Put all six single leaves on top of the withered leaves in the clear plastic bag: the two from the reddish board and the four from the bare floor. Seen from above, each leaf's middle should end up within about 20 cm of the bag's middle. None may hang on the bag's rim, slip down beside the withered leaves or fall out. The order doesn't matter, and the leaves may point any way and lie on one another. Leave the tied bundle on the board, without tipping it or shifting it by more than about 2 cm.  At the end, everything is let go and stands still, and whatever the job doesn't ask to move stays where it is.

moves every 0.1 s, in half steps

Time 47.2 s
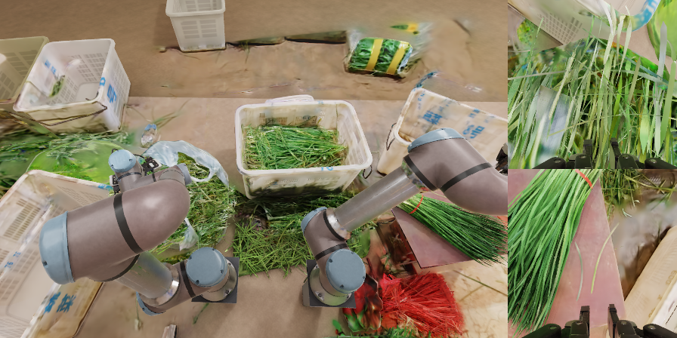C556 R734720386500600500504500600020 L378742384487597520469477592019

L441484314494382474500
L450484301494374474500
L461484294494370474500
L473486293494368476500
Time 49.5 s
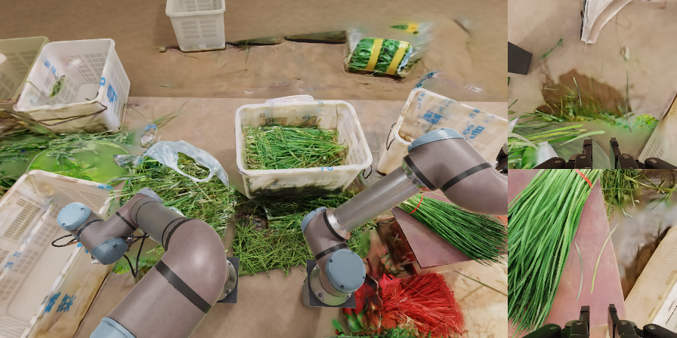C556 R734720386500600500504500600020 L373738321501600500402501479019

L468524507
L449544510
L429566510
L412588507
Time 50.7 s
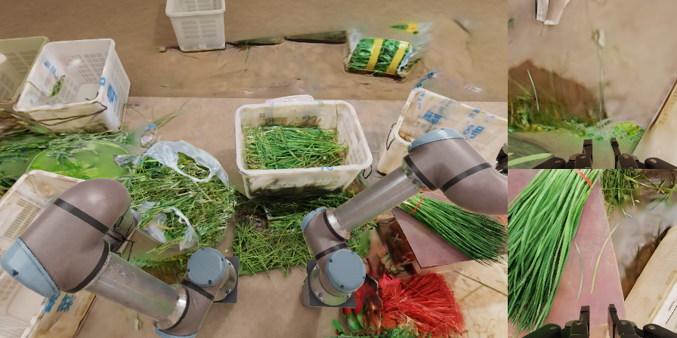C556 R734720386500600500504500600020 L344784315501600500402501479019

L467686434
L484684431
L498680428
L510682423
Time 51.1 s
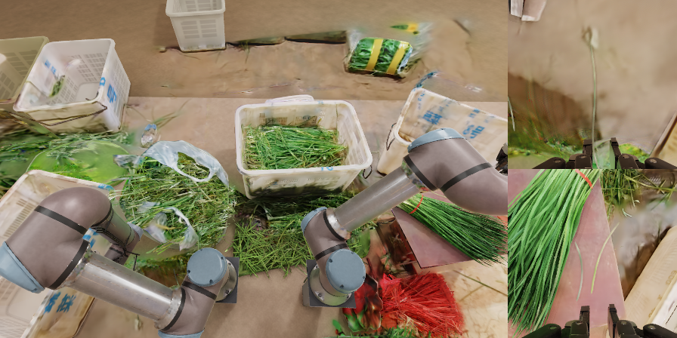C556 R734720386500600500504500600020 L341807307500600500402501479019

L520678422
L526662428
L529634439
L526600454
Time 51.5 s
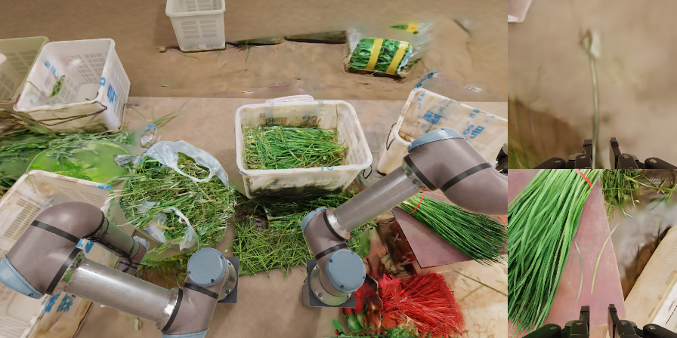C556 R734720386500600500504500600020 L343826299500600500402501479019

L518564470
L511538481
L505520490
L504510496
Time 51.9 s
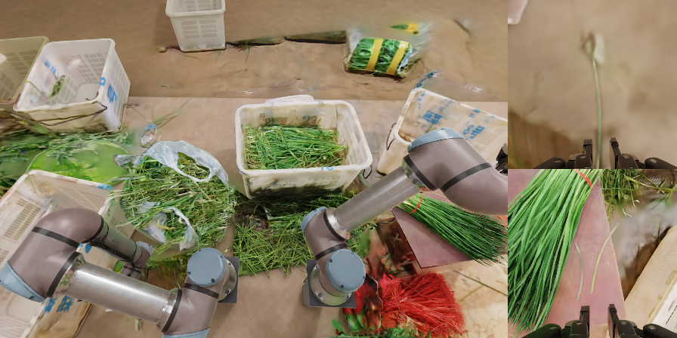C556 R734720386500600500504500600020 L345832296500600500402501479019

L502506498
L502504498
hold
hold
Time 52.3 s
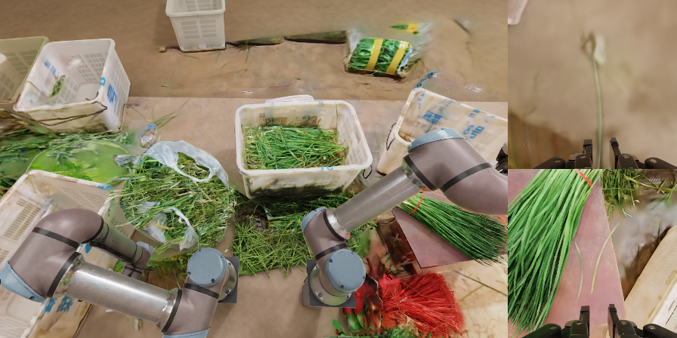C556 R734720386500600500504500600020 L345833296500600500402500479019

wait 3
L498510500
L496522500
L496534500
L496542500
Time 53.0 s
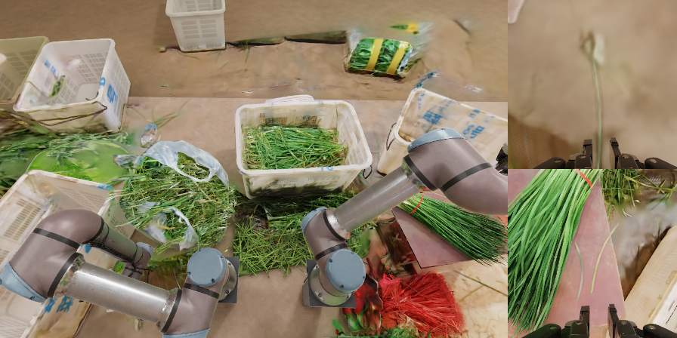C556 R734720386500600500504500600020 L345835295500600500402500479019

L496540500
L496542500
L498542500
L498542500
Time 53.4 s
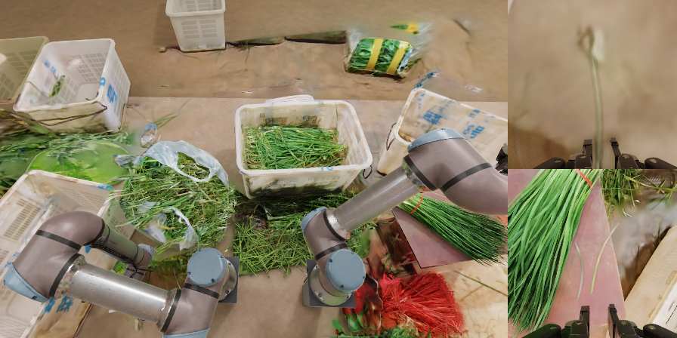C556 R734720386500600500504500600020 L344840295500600500402500479019

L500540500
L500538500
L500534500
L500532500
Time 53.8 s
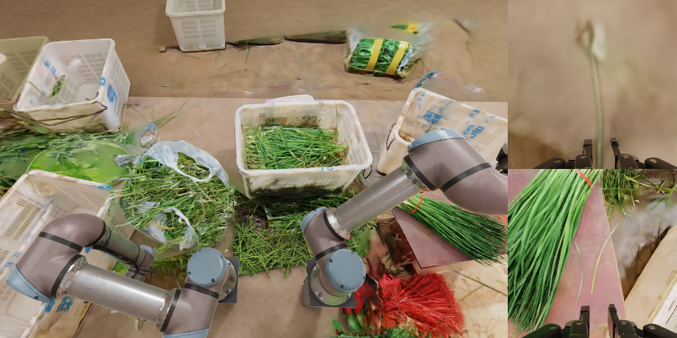C556 R734720386500600500504500600020 L344845295500600500402500479019

L500528500
L500526500
L500524500
L500520500
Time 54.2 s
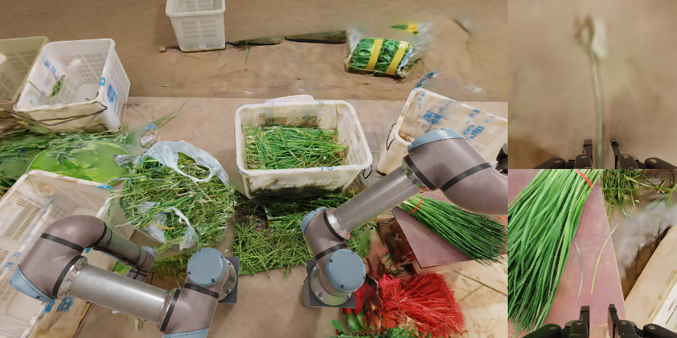C556 R734720386500600500504500600020 L344848295500600500402500479019

L500518500
L500516500
L500514500
L500514500
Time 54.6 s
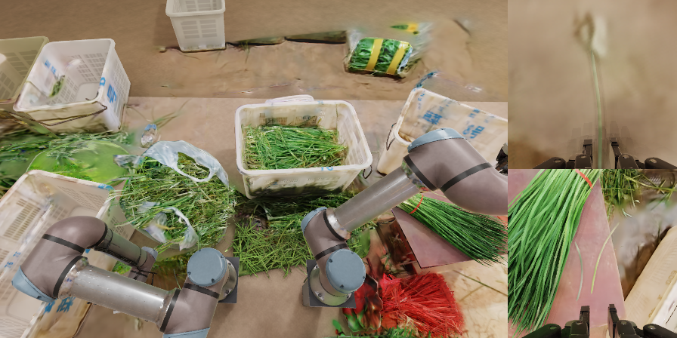C556 R734720386500600500504500600020 L344850295500600500402500479019

L500512500
L500512500
L500510500
L500510500
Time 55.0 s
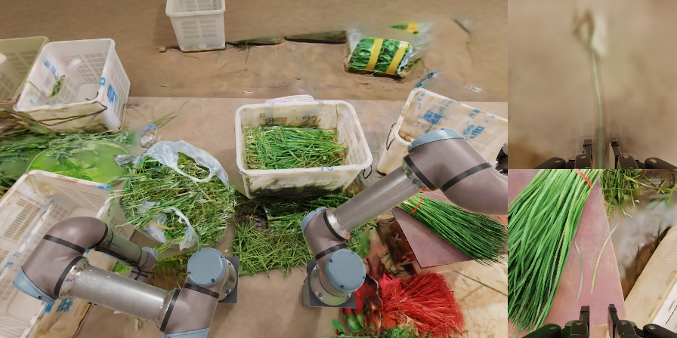C556 R734720386500600500504500600020 L344851295500600500402500479019

L500508500
L500508500
L500508500
L500508500
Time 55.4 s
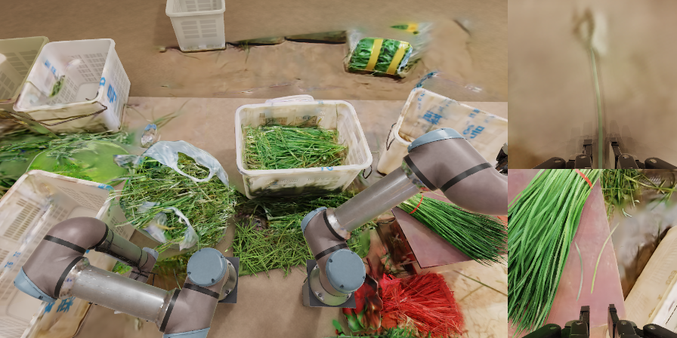C556 R734720386500600500504500600020 L344852295500600500402500479019

L500508500
L500508500
L500508500
L500508500
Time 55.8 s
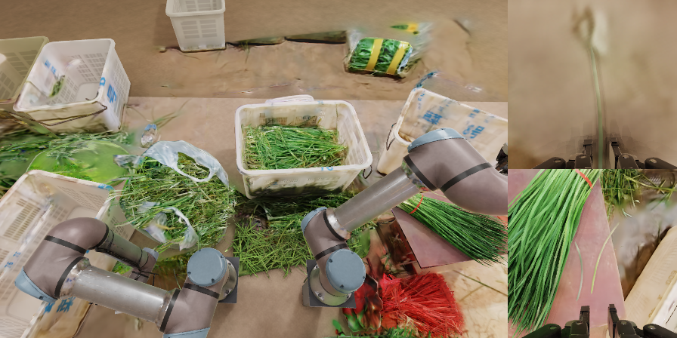C556 R734720386500600500504500600020 L344853295500600500402500479019

L500506500
L500504500
L500504502
hold
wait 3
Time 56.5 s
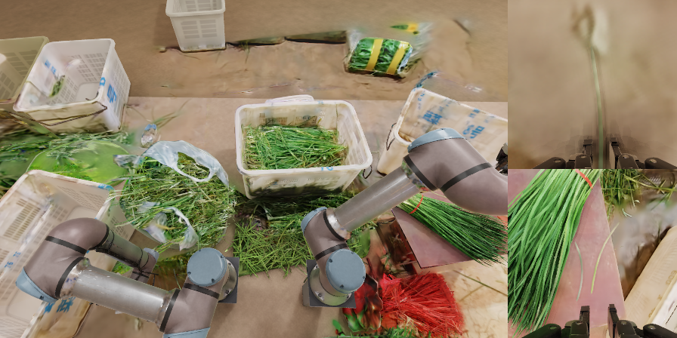C556 R734720386500600500504500600020 L344854295500600500402500479019

hold
L500500500500502500483
L500500500500502500484
L500500500500500500484
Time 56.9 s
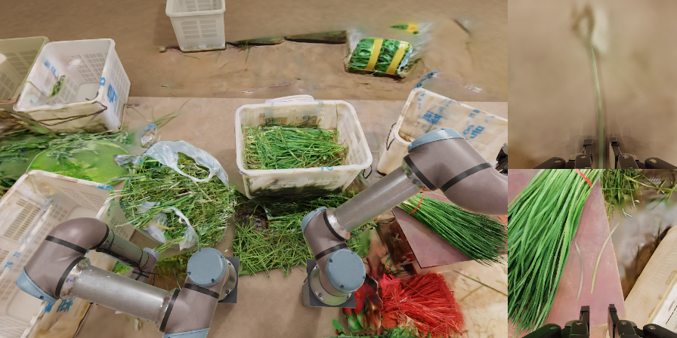C556 R734720386500600500504500600020 L344854295500600500402500479016

hold
L500500500500500500491
hold
hold
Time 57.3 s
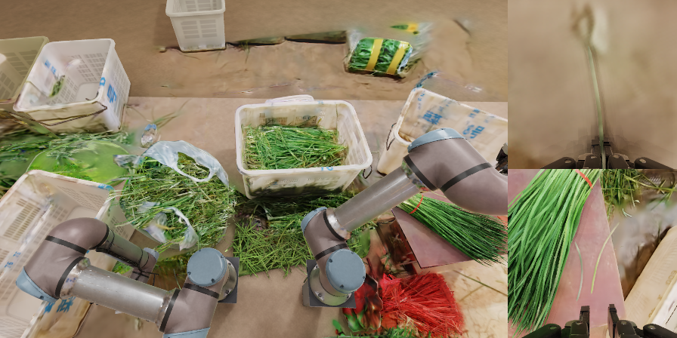C556 R734720386500600500504500600020 L344854295500600500402500479004

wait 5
L502488500
L504476500
L504464500
L504454502
L504450502
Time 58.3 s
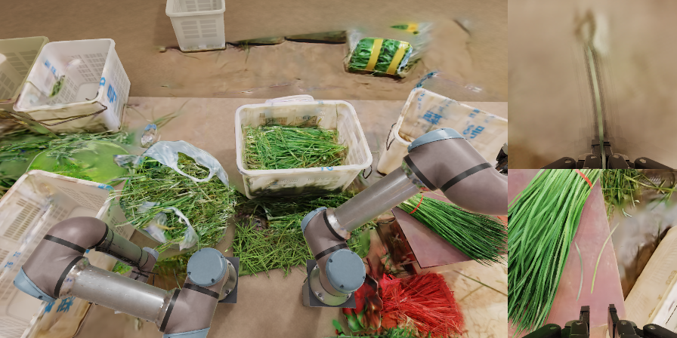C556 R734720386500600500504500600020 L345851295500600500402500479004

L506448502
L506448502
L506454502
L504454502
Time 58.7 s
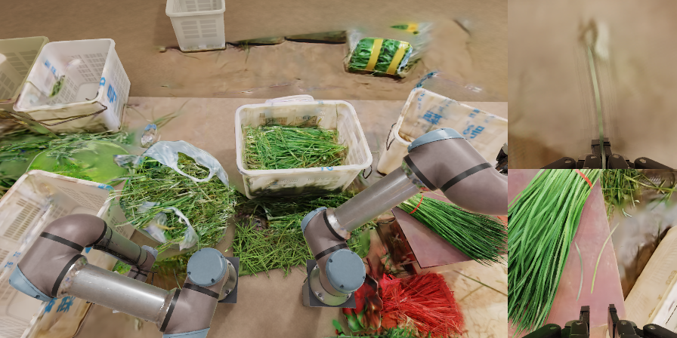C556 R734720386500600500504500600020 L346845296500600500402500479004

L504452502
L504450502
L506450502
L506448502
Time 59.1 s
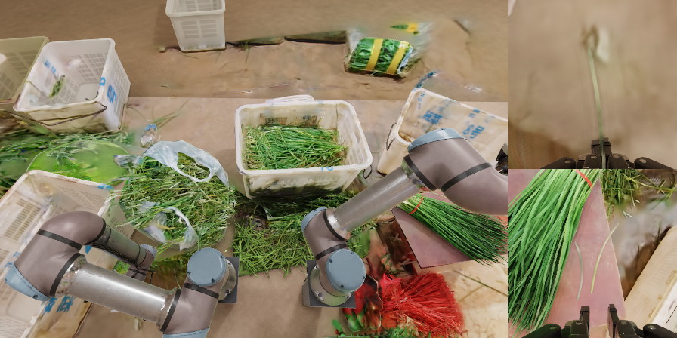C556 R734720386500600500504500600020 L346840296500600500402500479004

L506448502
L506448502
L506454502
L504466502
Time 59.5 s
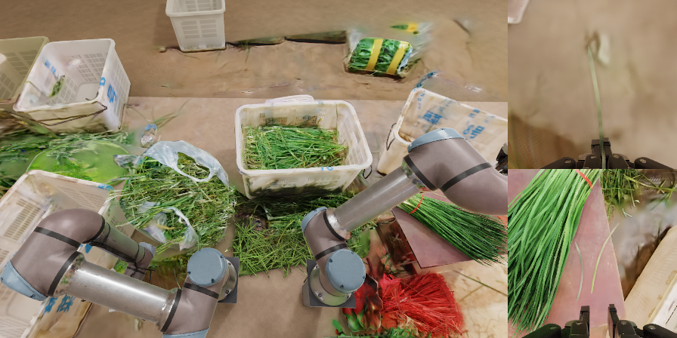C556 R734720386500600500504500600020 L347834296500600500402500479004

L502476502
L500486502
L500492500
L500494500
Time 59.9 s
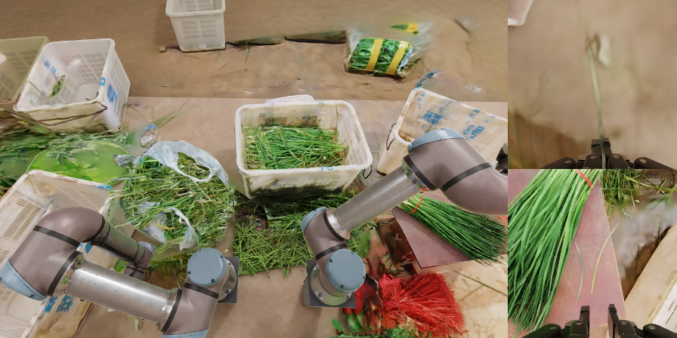C556 R734720386500600500504500600020 L347832296500600500402500479004

hold
hold
hold
hold
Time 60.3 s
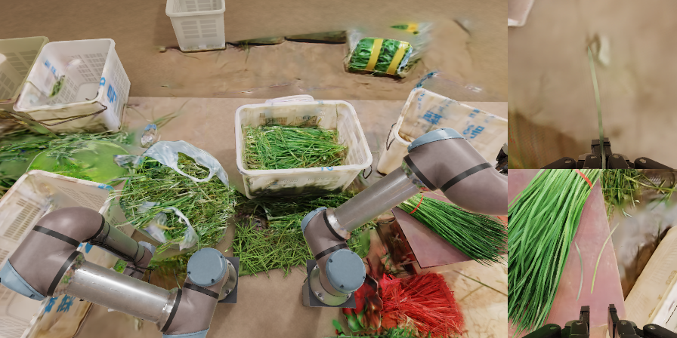C556 R734720386500600500504500600020 L347832296500600500402500479004

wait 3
L498496502
L495482508
L489456517
L482426528
L479394540
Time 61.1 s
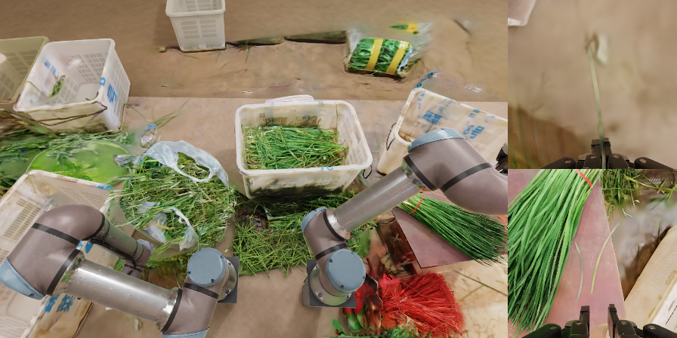C556 R734720386500600500504500600020 L346827298500600500402500479004

L480364548
L486338555
L497314560
L511296561
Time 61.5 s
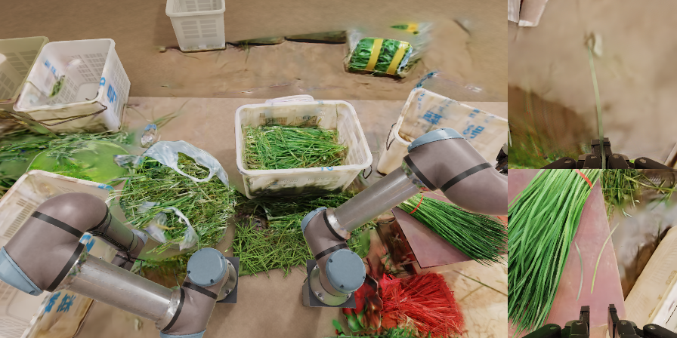C556 R734720386500600500504500600020 L344808304500600500402500479004

L529284560
L547278556
L568278549
L587282539
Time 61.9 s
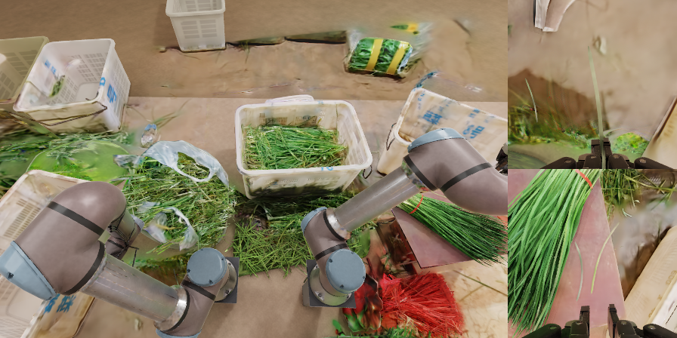C556 R734720386500600500504500600020 L348782311500600500402500479004

L604294526
L618310515
L627328502
L630350493
